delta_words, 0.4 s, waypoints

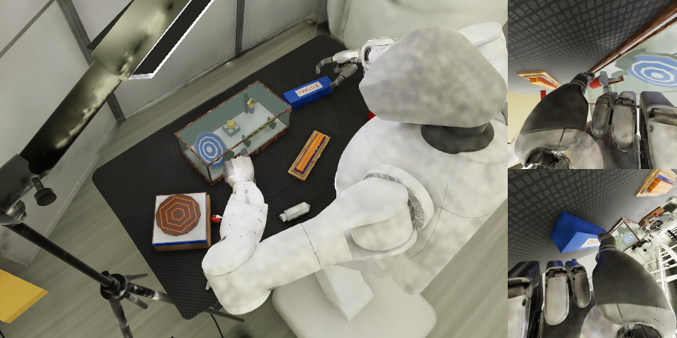R 285 978 1000, -51 80 -30, 47 -3 -88, 74, tips -51 -55 202, -48 -141 202, -18 -77 99, 1 -78 93, 19 -85 82. L -34 977 607, -6 81 59, -44 -55 71, 31, tips -47 78 196, -46 118 198, -21 74 101, -1 77 95, 18 83 84. Camera 1043, 0 86 52, 100 0 0

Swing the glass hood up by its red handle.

R up 1 away 1 tipright 1 open 2t500500500i500501500 L left 31 up 91 away 35 tipnear 3 ccw 3 tipright 2 open 1t500500500
